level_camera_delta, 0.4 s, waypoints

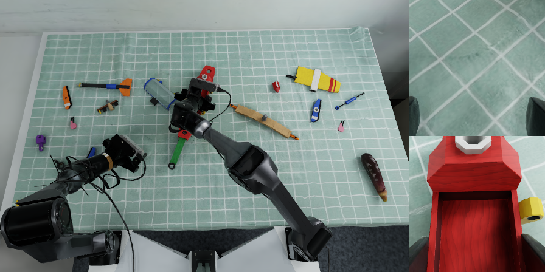R -16 884 496, 21 70 68, 95 3 -32, 58. L -232 886 289, 44 73 52, 75 1 -66, 73. Camera 928, 0 93 36, 100 0 0

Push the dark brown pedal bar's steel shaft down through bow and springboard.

R500517497500501498487 L500500500500500500501
